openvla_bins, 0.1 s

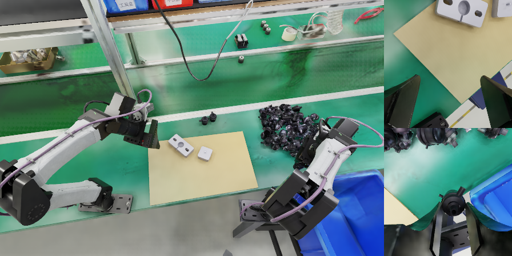R 418 129 784, 15 20 97, 86 45 -23, 33. L -166 58 802, 50 20 84, 83 17 -53, 86. Camera 840, -1 -55 -83

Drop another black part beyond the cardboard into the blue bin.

137 134 124 126 130 131 35 128 128 128 128 128 128 255
